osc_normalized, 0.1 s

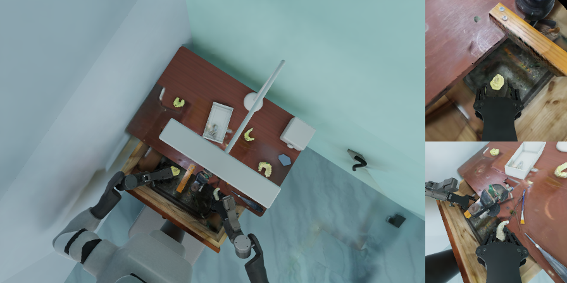R 313 -67 56, 33 63 -70, 76 -62 -20, 21. L 273 176 -82, 41 -41 -82, -71 -70 -1, 63. Camera 450 41 1199, 5 3 -100, 54 -84 0

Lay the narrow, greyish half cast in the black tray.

[-0.088, 0.024, -0.067, 0.009, -0.014, -0.015, 1.00, 0.000, 0.000, 0.000, 0.000, 0.000, 0.000, -0.71]
